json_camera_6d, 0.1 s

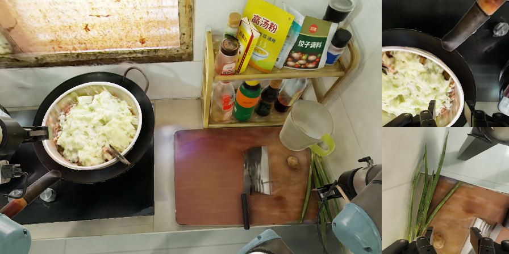R 364 170 709, -4 29 96, -96 25 -12, 56. L -367 21 625, -4 4 100, -99 9 -5, 46. Camera 911, 0 -45 -90
{"right": {"position": [0.364, 0.170, 0.709], "rotation": [0.272, 0.925, -0.265, -0.961, 0.249, -0.118], "gripper": 0.056}, "left": {"position": [-0.367, 0.021, 0.625], "rotation": [0.093, 0.995, -0.031, -0.995, 0.091, -0.045], "gripper": 0.046}}

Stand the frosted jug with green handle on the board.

{"right": {"position": [0.364, 0.170, 0.709], "rotation": [0.271, 0.926, -0.265, -0.962, 0.247, -0.119], "gripper": 0.056}, "left": {"position": [-0.294, -0.021, 0.638], "rotation": [-0.102, 0.994, -0.028, -0.993, -0.100, 0.066], "gripper": 0.046}}
